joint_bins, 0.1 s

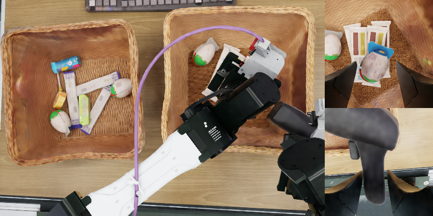R joints 35 72 81 -79 15 37, 205 -192 236, 40 -3 -92, -7 -100 0, 40. L joints -53 124 104 -28 -15 -14, 370 -107 113, 59 -35 -73, -52 -85 -1, 66. Camera 286 -11 855, 3 11 -99, 2 -99 -11

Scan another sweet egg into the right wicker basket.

128 128 128 128 128 128 0 128 128 129 127 129 128 206
